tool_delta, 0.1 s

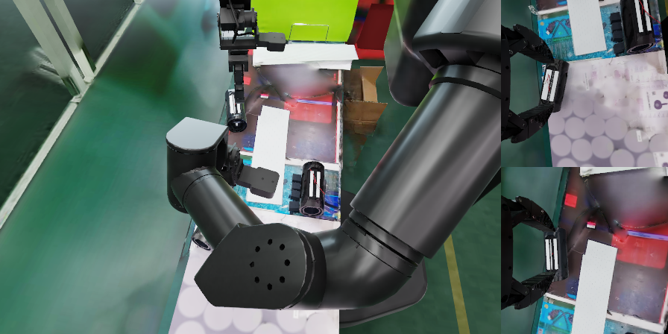R -39 728 770, -1 100 0, 4 0 -100, 84. L -77 727 364, -1 100 1, -28 1 -96, 85. Camera 828, -1 83 56, 100 1 0

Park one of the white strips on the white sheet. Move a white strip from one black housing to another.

R501504522500501495499 L503508523500501512499
